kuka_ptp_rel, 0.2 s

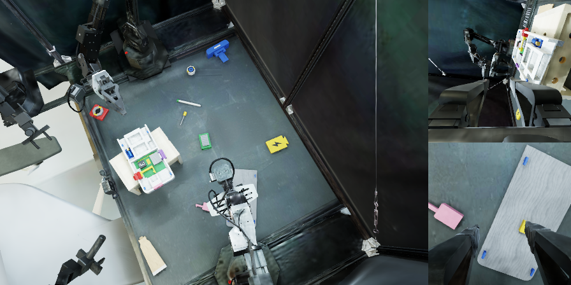R joints -13 -30 51 1 47 -9, 53 -221 116, 7 34 -94, 100 -8 4, 42. L joints -61 -15 56 100 70 -51, -139 153 234, 13 -99 -9, -17 7 -98, 30. Camera -40 -298 1037, 13 27 -95, 90 -44 0

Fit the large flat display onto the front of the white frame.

R: PTP_REL {A1 -2.24, A2 -3.40, A3 4.43, A4 -1.78, A5 -2.67, A6 6.69}
R: GRIP(40.3)
L: PTP_REL {A1 -1.72, A2 0.62, A3 1.89, A4 1.94, A5 2.49, A6 2.01}
L: GRIP(30.3)
